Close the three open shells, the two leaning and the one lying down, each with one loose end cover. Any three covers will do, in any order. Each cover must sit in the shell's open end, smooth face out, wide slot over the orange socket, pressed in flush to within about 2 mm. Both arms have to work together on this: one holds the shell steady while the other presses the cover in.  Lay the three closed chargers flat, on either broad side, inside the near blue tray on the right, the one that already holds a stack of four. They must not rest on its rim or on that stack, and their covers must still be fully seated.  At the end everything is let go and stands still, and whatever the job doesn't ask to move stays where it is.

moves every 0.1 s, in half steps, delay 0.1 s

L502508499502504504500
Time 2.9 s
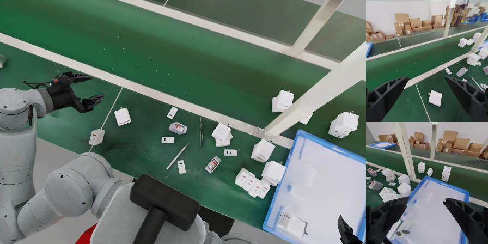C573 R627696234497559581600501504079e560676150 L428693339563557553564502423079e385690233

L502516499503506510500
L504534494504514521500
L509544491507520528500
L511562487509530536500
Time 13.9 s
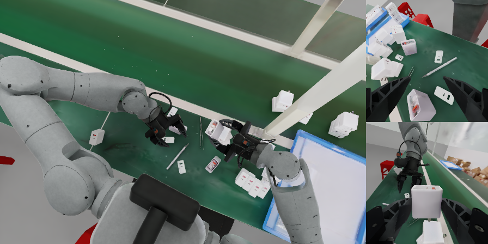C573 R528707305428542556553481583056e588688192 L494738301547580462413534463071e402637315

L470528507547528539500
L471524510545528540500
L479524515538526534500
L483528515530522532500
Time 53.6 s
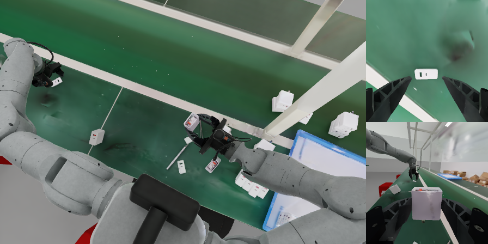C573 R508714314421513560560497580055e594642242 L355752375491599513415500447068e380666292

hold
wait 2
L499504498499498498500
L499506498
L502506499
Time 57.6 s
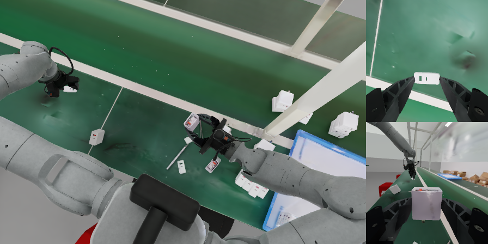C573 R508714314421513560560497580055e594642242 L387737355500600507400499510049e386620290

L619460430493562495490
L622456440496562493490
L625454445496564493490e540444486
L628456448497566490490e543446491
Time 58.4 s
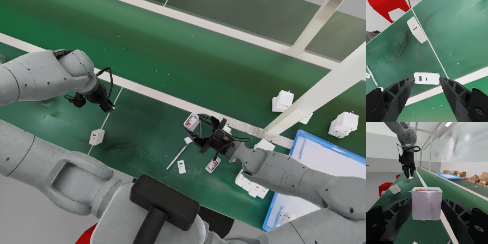C573 R508714314421513560560497580055e594642242 L432722332511599497442509581049e397602285

L630456460503564487490
L628458461505564488490e533484517
L630456460505564488490e541482524
L630458465505564488490
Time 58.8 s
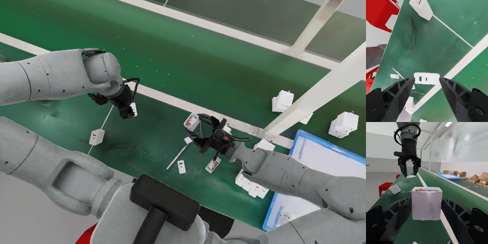C573 R508714314421513560560497580055e594642242 L458713324517598493483510598049e402599287

L631458466506564486490
L633458470508562485490
L632458473508562485490
L622468475507556487490
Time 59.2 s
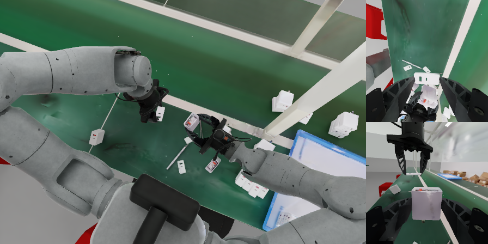C573 R508714314421513560560497580055e594642242 L484704317523597488528505596049e412597293

L611476479507550487490
L586488483506538490490
L565498487505528493490
L538506492503516496490
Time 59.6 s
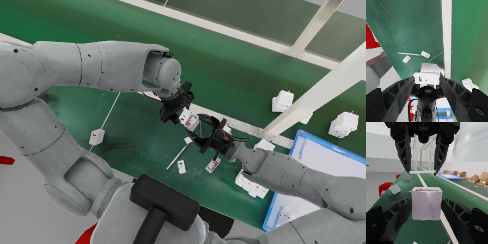C573 R508714314421513560560497580055e594642242 L504701314526595485556498583049e424596299

L521510496501508497490
L509506500
hold
hold
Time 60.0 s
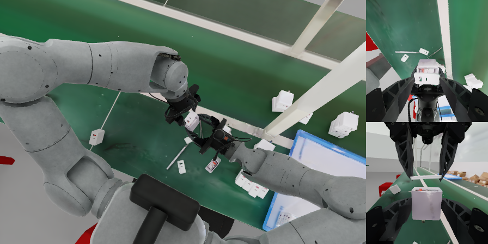C573 R508714314421513560560497580055e594642242 L507702313527595484560497580049e427597302

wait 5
L499506503
L500512504
L501516502
L500516500
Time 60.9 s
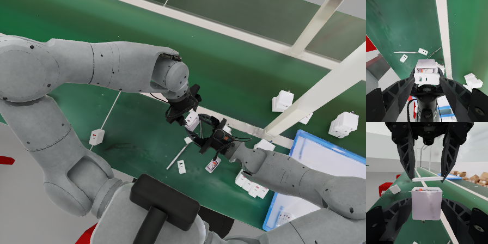C573 R508714314421513560560497580055e594642242 L508703313527595484561496579049e428597302

L499514498
L499512498
L497510499
L497510499
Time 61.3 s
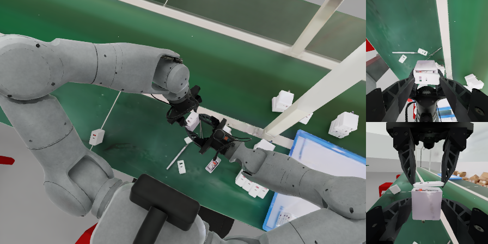C573 R508714314421513560560497580055e594642242 L509705313527595484561496579049e429598303

L497506499
L496504497
hold
hold
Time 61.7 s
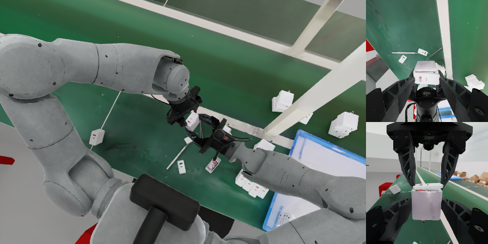C573 R508714314421513560560497580055e594642242 L509706313527595484561496579049e430598304

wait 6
L502502499501502502490
hold
L502502499
L502502499500502500514
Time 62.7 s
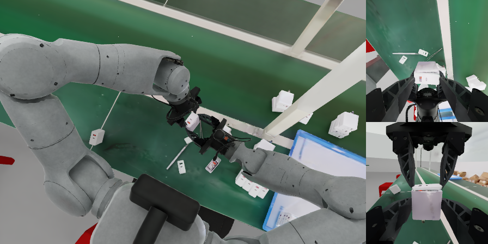C573 R508714314421513560560497580055e594642242 L508707313526595484561496579049e430598304

L502502499500502500509
L500502500500500500506
hold
hold
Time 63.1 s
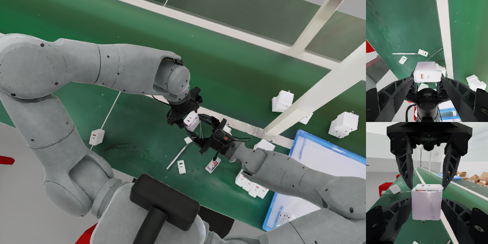C573 R508714314421514560560497580055e594642242 L508707313526595484562496579058e430598304

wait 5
R500496500501500502490 L500496500
R498494501502500504490 L500494500501500502500
R498490501503500505490 L500488500503500505500
R498488501502500508490 L502484499505500509500
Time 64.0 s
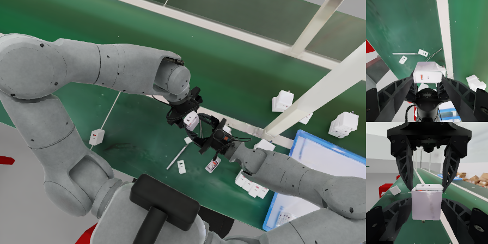C573 R507713314421511560560497580055e594642242 L508706313525596484562497579058e431597303

R501484502504500512490 L503478501508500516500
R501484502505500511490 L501476502512500519500
R502486504505502509490 L502476504515502521500
R499486503503500510490 L501476502516500523500
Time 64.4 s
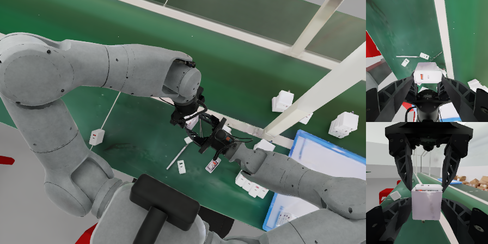C573 R507709314420504560560499580055e594644241 L508703313514599490562499579058e437593299

R501490502502500508490 L504480503515500520500
R501496502 L503484505512502514500
L500492509505500506500
Re506510490 L499496512
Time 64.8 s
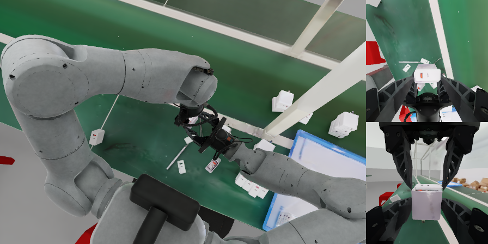C573 R506708314420499560560501580055e594645241 L508700313502600499562500578058e444590294

Re506510490 L496498509
L495500507
L496500505
hold
